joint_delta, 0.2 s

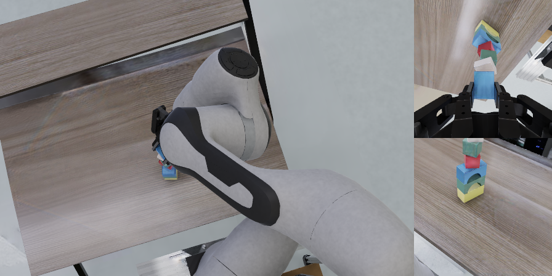R joints 34 -43 -46 -168 -2 125 23, 272 61 207, -15 48 -87, -93 -36 -4, 27. Camera 46 40 1364, 19 -6 -98, -29 -96 0

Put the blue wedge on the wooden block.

R514531487503509509498473
